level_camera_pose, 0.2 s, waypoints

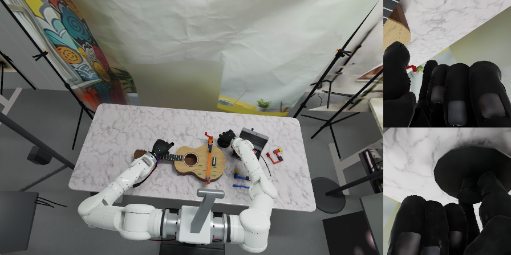R 235 1373 677, -44 89 -5, 17 3 -99, 21, tips 21 -138 207, 32 -152 190, 12 -122 113, 25 -126 115, 25 -115 98. L -146 1254 564, 43 88 18, 31 -34 89, 34, tips -18 146 191, -6 179 196, -9 130 109, -4 126 98, 9 126 85. Camera 1416, 0 87 50, 100 0 0
R559843419456589495517503401021t500500500i500500500m500500500r500500500l500500500 L464813391543588518531466589034t500500500i500500500m500500500r500500500l500500500

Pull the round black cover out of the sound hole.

R559845420456589495517503401000 L463814391543588518531466589036
